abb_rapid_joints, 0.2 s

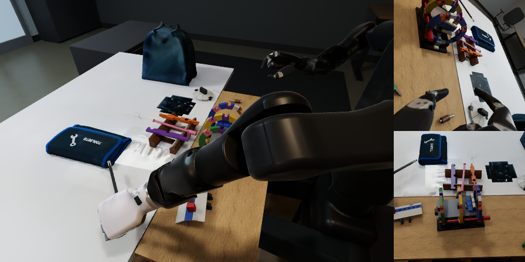R joints -8 -74 45 -32 6 4 -49, 363 -262 183, 59 67 -45, 71 -16 69, 35, tips 9 89 177, 9 144 190, -6 89 119, -24 94 123, -44 99 121. L joints -87 46 -136 25 -100 12 37, 608 377 56, 35 -34 -87, 70 72 0, 15, tips -13 105 175, -12 145 178, 3 103 116, 23 104 115, 41 111 118. Camera 312 608 570, 28 -72 -63, -93 -36 0
T_ROB_R: MoveAbsJ [-8.0,-74.4,45.4,-31.8,5.8,4.1,-49.5], vmax, fine, tool0;
T_ROB_R: g_MoveTo 35.2;
T_ROB_R: Set_thumb [8.7,88.7,176.8];
T_ROB_R: Set_index [9.0,144.2,189.8];
T_ROB_R: Set_middle [-5.8,89.1,118.7];
T_ROB_R: Set_ring [-24.1,94.1,123.4];
T_ROB_R: Set_little [-43.8,98.6,121.4];
T_ROB_L: MoveAbsJ [-87.2,45.8,-135.9,25.3,-99.6,12.1,36.8], vmax, fine, tool0;
T_ROB_L: g_MoveTo 14.9;
T_ROB_L: Set_thumb [-13.2,104.9,174.8];
T_ROB_L: Set_index [-12.1,145.1,177.6];
T_ROB_L: Set_middle [3.4,103.4,116.2];
T_ROB_L: Set_ring [22.6,103.8,115.3];
T_ROB_L: Set_little [40.6,111.5,117.8];

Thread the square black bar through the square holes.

T_ROB_R: g_MoveTo 40.2;
T_ROB_R: Set_thumb [8.7,89.5,176.6];
T_ROB_R: Set_index [9.0,143.6,189.8];
T_ROB_R: Set_ring [-24.1,94.1,123.3];
T_ROB_L: MoveAbsJ [-89.2,50.1,-137.7,17.6,-94.3,8.4,37.5], vmax, fine, tool0;
T_ROB_L: g_MoveTo 0.0;
T_ROB_L: Set_index [-12.1,145.0,177.5];
